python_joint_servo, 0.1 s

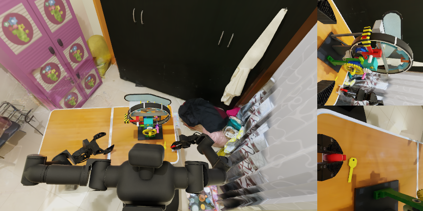R joints -18 -47 45 -73 -6 -15 61, 337 -185 59, -8 70 -71, 99 11 0, 14. L joints -10 104 -76 -116 53 -53 -8, 301 283 325, 62 -73 -28, -76 -65 0, 105. Camera -142 -42 1521, 52 -1 -85, 2 -100 2
right.servo_j([-0.316, -0.817, 0.781, -1.273, -0.098, -0.261, 1.056])
right.gripper.move(0.014)
left.servo_j([-0.168, 1.821, -1.332, -2.020, 0.925, -0.924, -0.139])
left.gripper.move(0.105)

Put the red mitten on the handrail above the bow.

right.servo_j([-0.296, -0.907, 0.748, -1.391, -0.155, -0.211, 1.080])
right.gripper.move(0.000)
